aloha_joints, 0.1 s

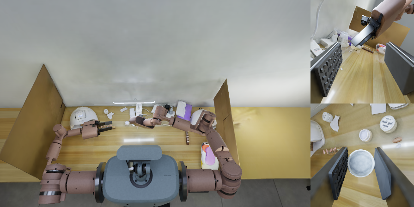R joints -27 94 18 -77 44 64 86, 477 85 130, 39 50 -77, -6 -83 -56, 31. L joints -99 -66 98 -78 -119 77 74, 442 245 164, 19 -98 5, -92 -16 37, 52. Camera -182 -35 1380, 55 -3 -83, -2 -100 2
[-1.725, -1.153, 1.706, -1.364, -2.070, 1.348, 1.292, 0.64, -0.476, 1.636, 0.307, -1.349, 0.762, 1.123, 1.502, 0.38]

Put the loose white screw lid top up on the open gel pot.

[-1.681, -1.208, 1.604, -1.212, -2.274, 1.542, 1.359, 0.64, -0.559, 1.628, 0.380, -1.451, 0.700, 1.045, 1.706, 0.31]
